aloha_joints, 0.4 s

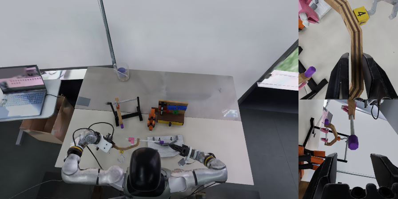R joints -42 -91 88 -10 -60 -7 -74, 201 -126 153, 31 95 10, -33 1 95, 42. L joints -91 108 -105 -5 -33 -46 -64, 186 197 155, 1 -58 -82, -83 45 -33, 14. Camera -90 -17 1136, 51 2 -86, 4 -100 0
[-1.587, 1.887, -1.833, -0.083, -0.578, -0.810, -1.115, 0.17, -0.736, -1.587, 1.543, -0.175, -1.054, -0.123, -1.283, 0.52]

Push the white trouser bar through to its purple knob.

[-1.587, 1.887, -1.833, -0.083, -0.578, -0.810, -1.115, 0.00, -0.738, -1.584, 1.528, -0.172, -1.061, -0.129, -1.280, 0.51]
